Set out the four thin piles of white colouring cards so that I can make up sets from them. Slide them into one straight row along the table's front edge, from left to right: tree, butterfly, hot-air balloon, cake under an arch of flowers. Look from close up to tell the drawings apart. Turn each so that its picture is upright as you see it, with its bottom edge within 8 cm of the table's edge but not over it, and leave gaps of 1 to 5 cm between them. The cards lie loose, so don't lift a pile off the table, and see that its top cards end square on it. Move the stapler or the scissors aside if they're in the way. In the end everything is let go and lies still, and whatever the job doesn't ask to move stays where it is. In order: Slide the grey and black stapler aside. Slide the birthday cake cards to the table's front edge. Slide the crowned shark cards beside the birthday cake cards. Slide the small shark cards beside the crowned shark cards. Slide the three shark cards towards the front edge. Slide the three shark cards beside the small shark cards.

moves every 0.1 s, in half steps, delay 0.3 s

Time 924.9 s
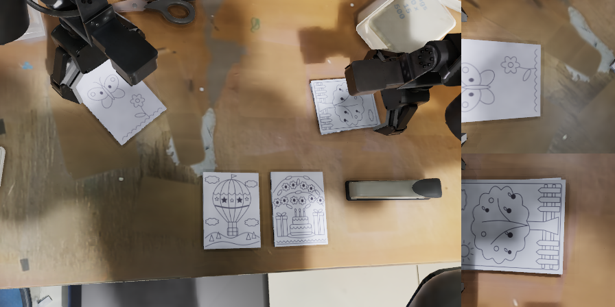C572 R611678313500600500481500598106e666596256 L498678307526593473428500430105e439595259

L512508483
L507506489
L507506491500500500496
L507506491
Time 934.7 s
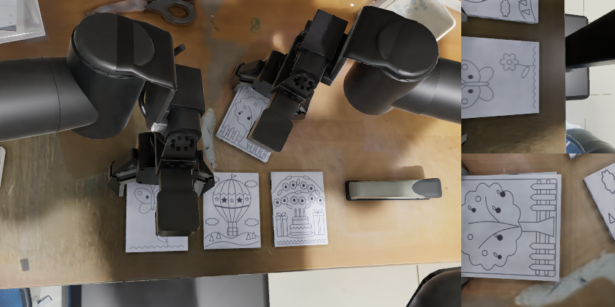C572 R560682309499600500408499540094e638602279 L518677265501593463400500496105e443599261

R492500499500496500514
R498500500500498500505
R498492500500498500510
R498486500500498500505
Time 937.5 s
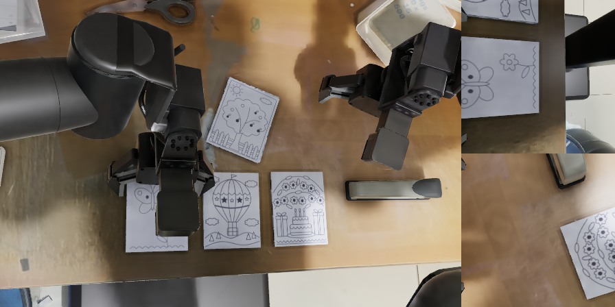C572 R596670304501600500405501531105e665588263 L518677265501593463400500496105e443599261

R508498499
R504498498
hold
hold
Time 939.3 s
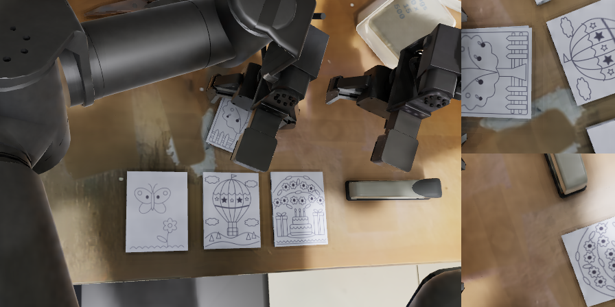C572 R598669303500600500405500531105e667587261 L553678302500600499405500532105e479608277

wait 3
L489508473500496500500
L481512452500494500500
L479512446
L486508456498496500500
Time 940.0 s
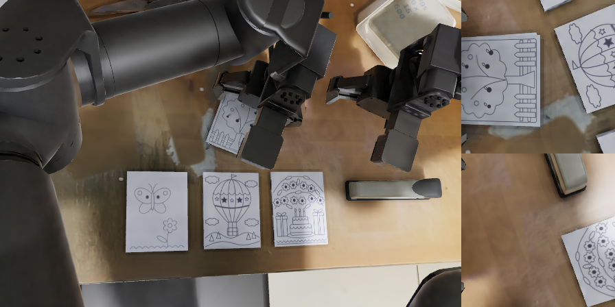C572 R598669303500600500405500531105e667587261 L554678302500600501405500532105e481609277

L491506473
L492508479e486498497
L492510481e488494499
L492510483
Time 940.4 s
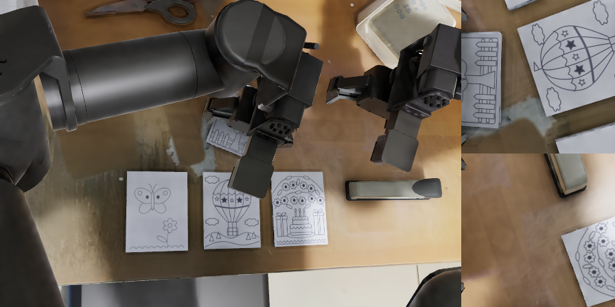C572 R598669303500600500405500531105e667587261 L551680293500600500404500529105e474612273

L493508487
L495506489
L498508496
L500510498
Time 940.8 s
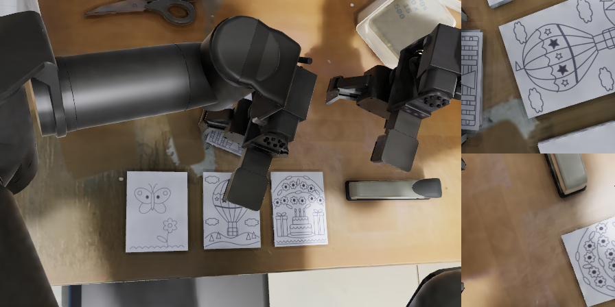C572 R598669303500600500405500531105e667587261 L549682290500600500404500529105e472612272

L498506500500500500492
L500498498500500500492
L500494500500500500489
L500494500500500500493
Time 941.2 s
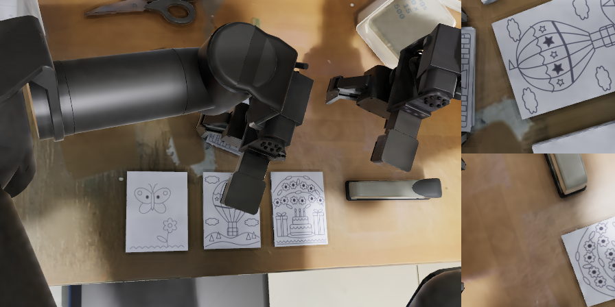C572 R598669303500600500405500531105e667587261 L549683289500600500404500528104e471613271

L500494502500500500490e499488508
L498496500500500500492e499488508
L496500502500500502494
L498500502500500500494
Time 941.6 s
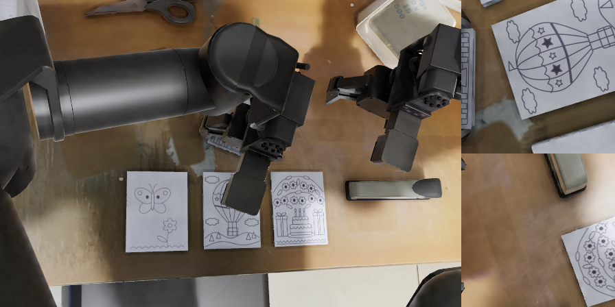C572 R598669303500600500405500531105e667587261 L549683289500600500404500529094e471613272

L500500502500500500494
L498500502500500500504
L492498501
L488498501
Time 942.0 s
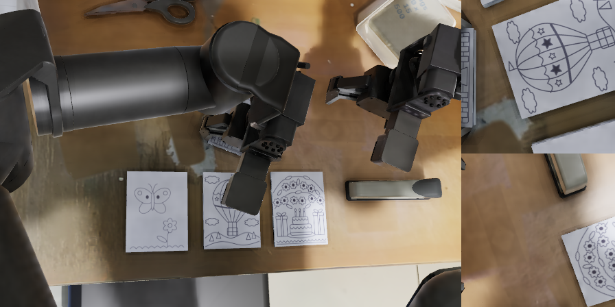C572 R598669303500600500405500531105e667587261 L549682289500600500404500529093e471611272

L474498501500498500500
L462498502
L445498504500494500500
L437498506500494500500
L431500503500494500500
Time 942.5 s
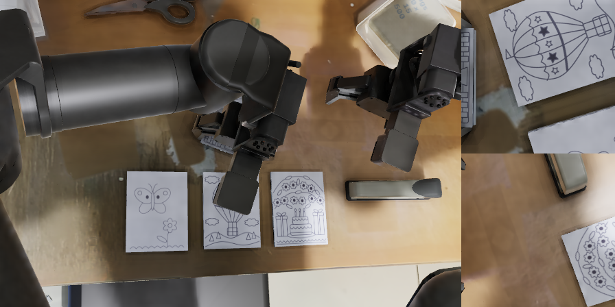C572 R598669303500600500405500531105e667587261 L545682289500600500404500528093e467611271

L429500503
L447498503500496500500
L447498503
L438498500502496500500
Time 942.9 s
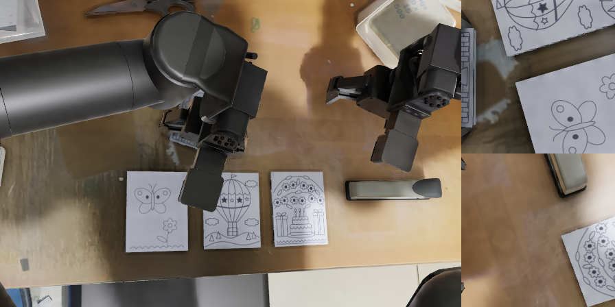C572 R598669303500600500405500531105e667587261 L532682289500600499403500525093e457608267

L445498502
L448500499500496500500
L438500496500494498500
L446500498
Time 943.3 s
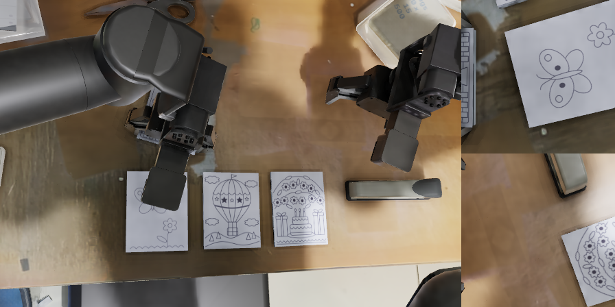C572 R598669303500600500405500531105e667587261 L520682290499600500402499522093e448605262

L446500493500496500500
L439498490500496500500
L448500493
L453500483500494500500
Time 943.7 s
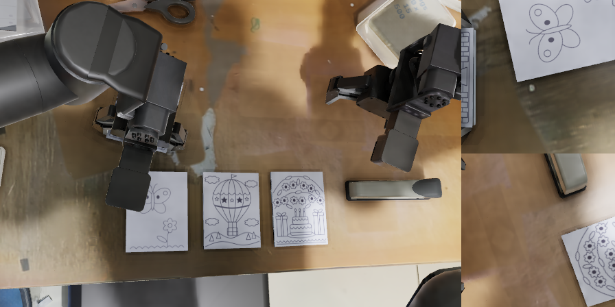C572 R598669303500600500405500531105e667587261 L509682289500600500402500519093e441602256

L445500472500492500500
L456500477498494500500
L467500466498494500500
L463500452500492500500
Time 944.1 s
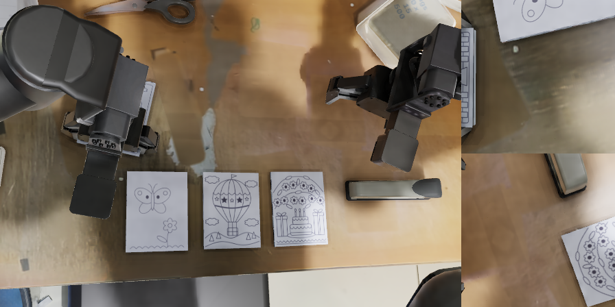C572 R598669303500600500405500531105e667587261 L497682286500600500401500515093e434598250

L472502463
L486500456500494500500
L488500440500492498500
L489502449498494498500
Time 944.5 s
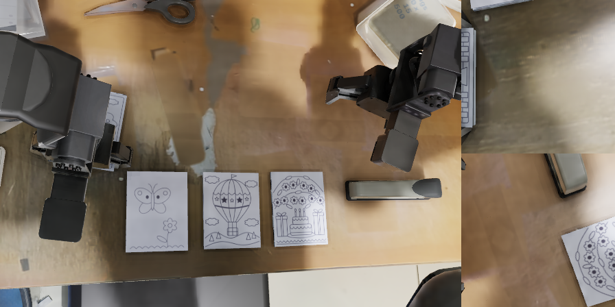C572 R598669303500600500405500531105e667587261 L489682279499600500401499510093e428594241

L497502447498494500500
L503500434500492500500
L502500440498494500500
L506500442498494500500
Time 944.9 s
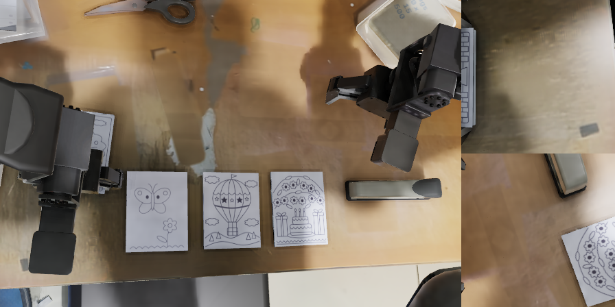C572 R598669303500600500405500531105e667587261 L487682270500600500400500505093e424591233

L508500437498492500500
L509502433496494500500
L507502446498494500500
L506500462
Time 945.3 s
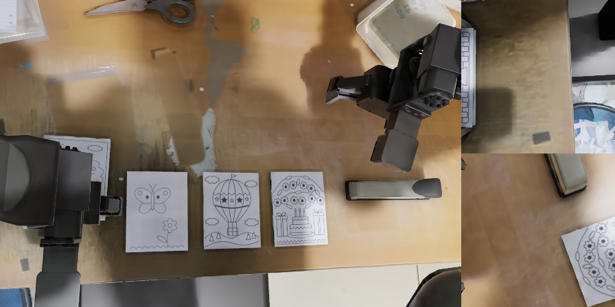C572 R598669303500600500405500531105e667587261 L487682259500600501400500499093e422589226

L505500474
L501500488500500500514
L501498494500500500505
L498492518500500500511
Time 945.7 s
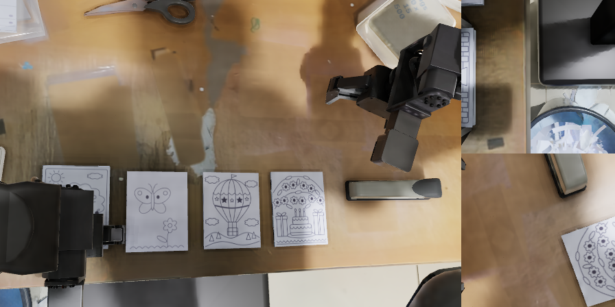C572 R598669303500600500405500531105e667587261 L489682250500600500400500496093e421587222

L498488538500500500506
L497484564502500500505
L499484566
L498486562
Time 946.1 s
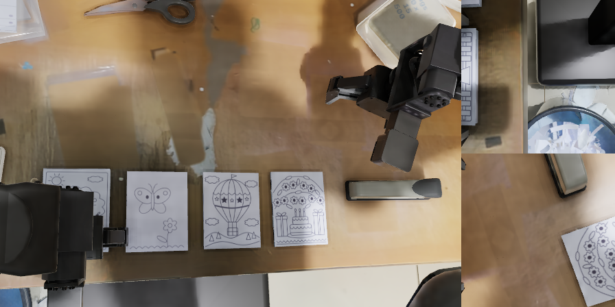C572 R598669303500600500405500531105e667587261 L489681250500600499400500496102e421587222

L498492536
L501458514
L502424502
L501446506
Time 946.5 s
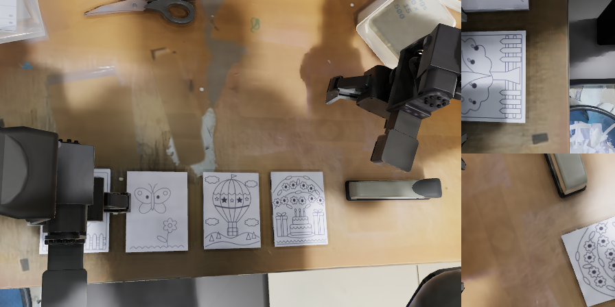C572 R598669303500600500405500531105e667587261 L488679262500600500400500496105e422588227

L501482506
hold
hold
hold
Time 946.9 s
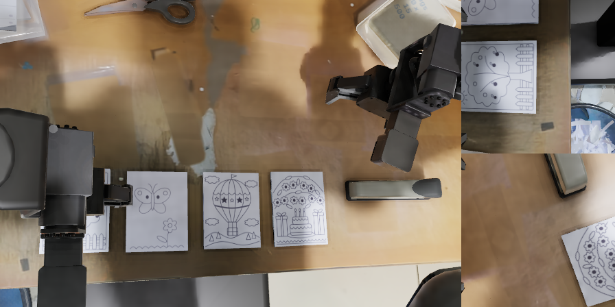C572 R598669303500600500405500531105e667587261 L488669262500600500400500496105e421585226

hold
hold
hold
hold
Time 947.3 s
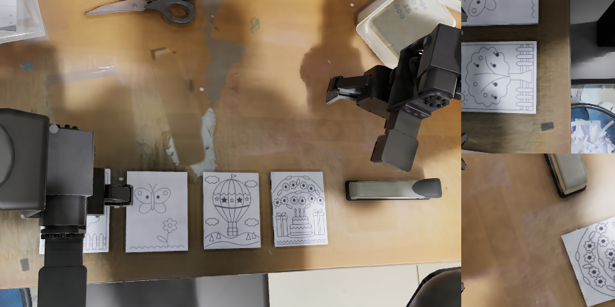C572 R598669303500600500405500531105e667587261 L488669262500600500400500496105e421585226

hold
hold
hold
hold
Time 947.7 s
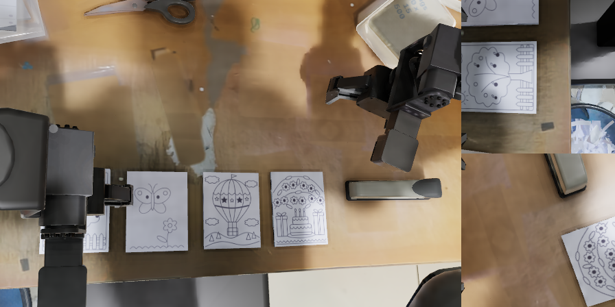C572 R598669303500600500405500531105e667587261 L488669263500600500400500496105e421585226

hold
hold
